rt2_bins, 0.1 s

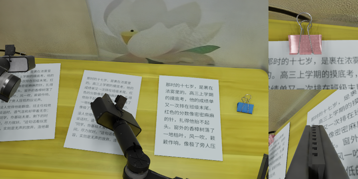R 566 86 77, 84 38 -38, -1 -69 -73, 0. L 693 387 86, 67 6 -74, 9 -100 0, 79. Camera 59 -22 941, 53 2 -85, 4 -100 0

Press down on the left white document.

0 122 142 126 111 117 150 255 128 127 128 128 128 128 1
